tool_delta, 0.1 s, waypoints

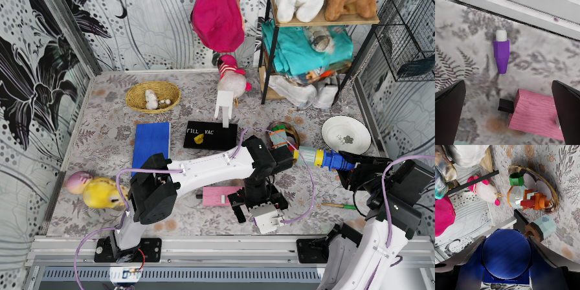R 331 664 328, -2 55 84, -7 83 -55, 42. L 85 768 220, 14 87 -48, -96 -1 -29, 89. Camera 852, -3 86 50, 100 3 0

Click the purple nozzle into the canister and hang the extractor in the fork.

R500500500500500500458 L498519535492503497458
